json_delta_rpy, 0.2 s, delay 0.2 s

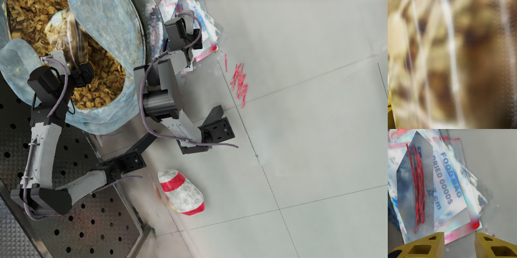R 358 -263 214, 30 -12 -95, -34 -94 1, 24. L 411 117 443, 52 3 -85, -25 -95 -19, 83. Camera 256 -500 1303, -22 33 -92, -40 -89 -23

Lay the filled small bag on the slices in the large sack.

{"left": {"position": {"x": 0.0, "y": 0.0, "z": 0.4}, "grip": 0.54}}
